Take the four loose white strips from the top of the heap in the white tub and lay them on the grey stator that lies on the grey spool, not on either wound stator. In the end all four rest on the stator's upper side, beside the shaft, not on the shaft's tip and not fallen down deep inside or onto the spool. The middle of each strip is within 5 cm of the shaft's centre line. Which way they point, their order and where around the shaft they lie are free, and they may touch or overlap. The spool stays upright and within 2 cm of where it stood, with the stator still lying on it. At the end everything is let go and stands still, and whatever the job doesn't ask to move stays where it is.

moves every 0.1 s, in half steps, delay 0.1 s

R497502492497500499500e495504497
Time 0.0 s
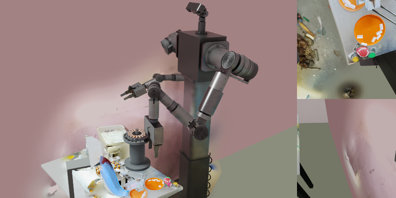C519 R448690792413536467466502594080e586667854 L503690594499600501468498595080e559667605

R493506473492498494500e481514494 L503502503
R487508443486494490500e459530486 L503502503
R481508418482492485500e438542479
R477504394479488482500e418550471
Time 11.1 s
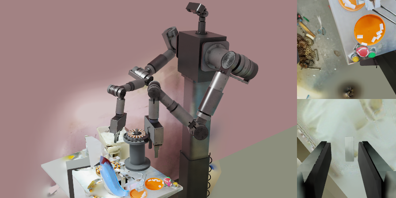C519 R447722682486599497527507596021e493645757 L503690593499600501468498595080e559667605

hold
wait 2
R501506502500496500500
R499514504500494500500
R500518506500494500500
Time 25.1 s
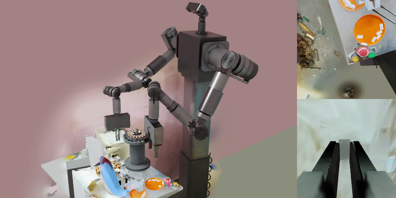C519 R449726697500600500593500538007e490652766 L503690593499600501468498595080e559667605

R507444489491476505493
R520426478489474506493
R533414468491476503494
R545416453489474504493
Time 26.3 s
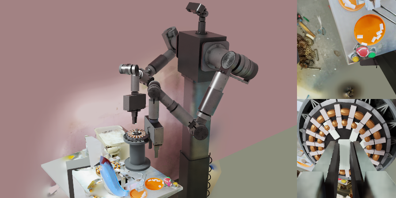C519 R478686670497597478557520580007e495647757 L503690593499600501468498595080e559667605

R529476473492480503493
R514488487496490501494
R503496497
hold
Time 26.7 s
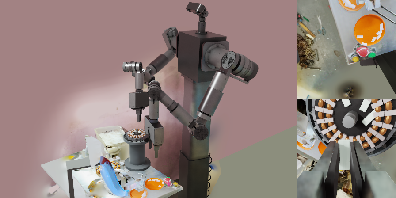C519 R483681665498596473548524585007e496645754 L503690593499600501468498595080e559667605

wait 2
R503510497
R506520494
R508524493
R508524493
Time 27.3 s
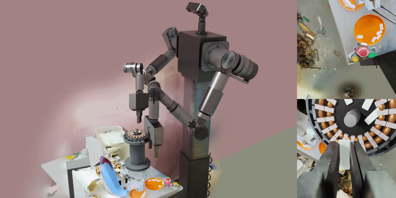C519 R483683664498596473547525584007e497646754 L503690593499600501468498595080e559667605

R509524495
R507524496
R507524496
R507522496
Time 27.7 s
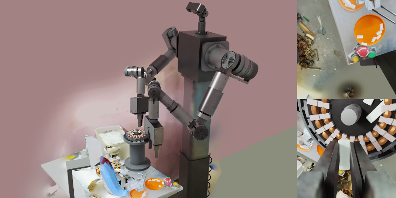C519 R485688663498596473548525584007e498647755 L503690593499600501468498595080e559667605

R507524496
R503524497
R504524499
R504524499
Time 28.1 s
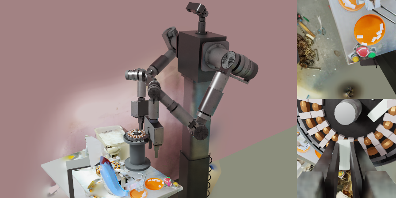C519 R486693662498596473548525584007e499649755 L503690593499600501468498595080e559667605

R502520499
R500514500
R500512500
R500510500
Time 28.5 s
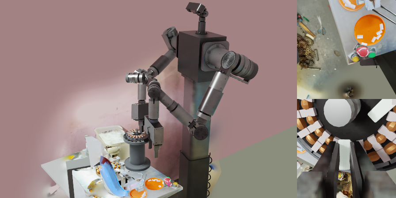C519 R486697661498596473548525584007e500650756 L503690593499600501468498595080e559667605

R500506500500500500514e489496504
R501502502500500500513e487496504
R495492504
R496484501
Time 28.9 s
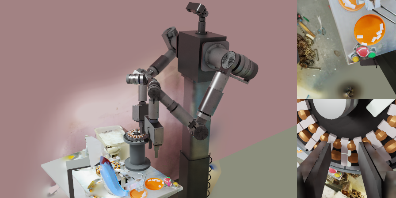C519 R488698661498596473547524585021e498650756 L503690593499600501468498595080e559667605

R477450518500500500540
R458420538500500500540
R438420548498500501539
R430430555498500501520
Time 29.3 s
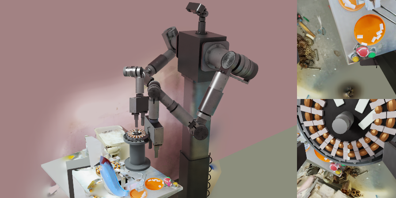C519 R482686667499596474547524585068e493647758 L503690594499600501468498595080e559667605

R454462532501502502505
R484490508
hold
hold
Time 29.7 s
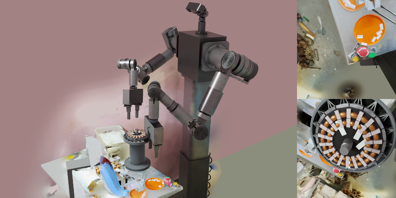C519 R474679673498596473548524584080e487644761 L503690594499600501468498595080e559667605

hold
hold
hold
hold
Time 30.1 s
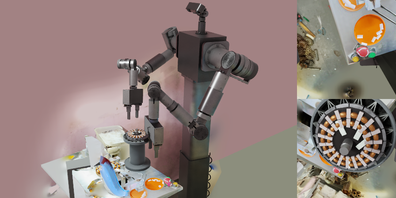C519 R474679673498596473548524585080e487644761 L503690594499600501468498595080e559667605

hold
hold
hold
hold
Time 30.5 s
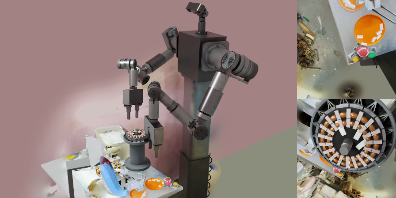C519 R474679673498596473548524585080e487644761 L503690594499600501468498595080e559667605

hold
hold
hold
hold
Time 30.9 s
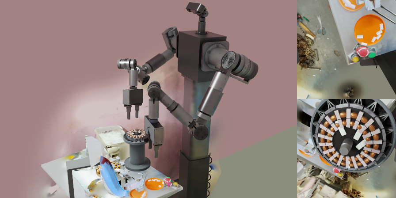C519 R474679673498596473548524585080e487645761 L503690594499600501468498595080e559667605

done
